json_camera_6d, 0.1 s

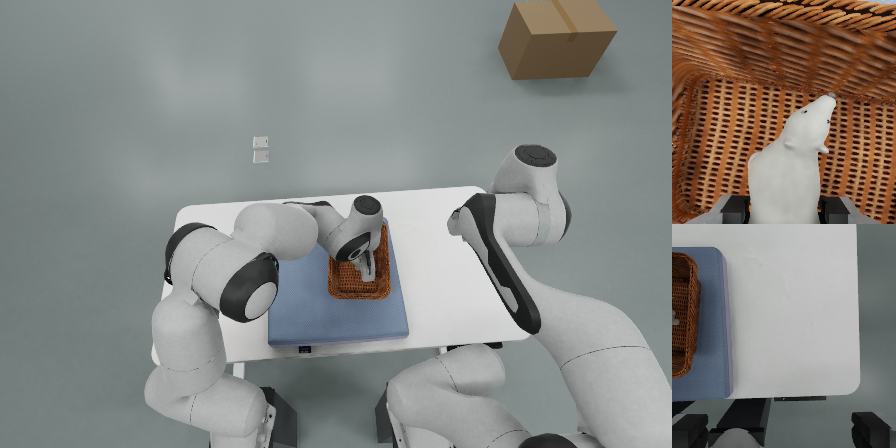R 357 28 903, 2 53 85, 100 -5 0, 77. L 84 106 1180, 2 55 84, -11 -83 54, 38. Camera 1127, -2 -53 -85
{"right": {"position": [0.357, 0.028, 0.903], "rotation": [-0.046, -0.845, 0.532, 0.999, -0.051, 0.004], "gripper": 0.077}, "left": {"position": [0.084, 0.106, 1.180], "rotation": [-0.994, 0.100, -0.041, -0.107, -0.832, 0.545], "gripper": 0.038}}

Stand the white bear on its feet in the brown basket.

{"right": {"position": [0.357, 0.028, 0.903], "rotation": [-0.046, -0.845, 0.532, 0.999, -0.052, 0.004], "gripper": 0.078}, "left": {"position": [0.089, 0.108, 1.204], "rotation": [-0.992, 0.117, -0.046, -0.123, -0.840, 0.529], "gripper": 0.034}}
